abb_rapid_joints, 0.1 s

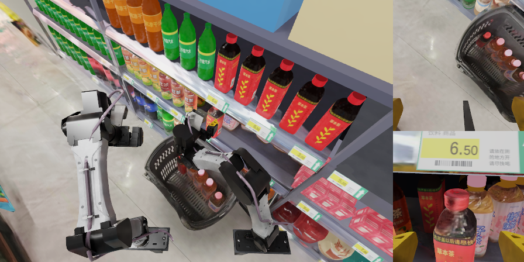R joints 47 118 72 46 82 -2, 433 -12 716, 82 -57 -1, -57 -82 3, 71. L joints 14 77 97 -85 6 12, 269 280 806, 44 1 -90, 2 -100 -1, 94. Camera -95 28 1405, 55 0 -83, 2 -100 1
T_ROB_R: MoveAbsJ [46.6,118.5,71.7,46.5,81.7,-1.7], vmax, fine, tool0;
T_ROB_R: g_MoveTo 70.8;
T_ROB_L: MoveAbsJ [13.6,76.7,97.0,-84.5,5.7,11.7], vmax, fine, tool0;
T_ROB_L: g_MoveTo 94.0;

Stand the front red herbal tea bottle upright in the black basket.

T_ROB_R: MoveAbsJ [43.6,119.1,75.9,38.9,79.1,2.6], vmax, fine, tool0;
T_ROB_R: g_MoveTo 70.0;
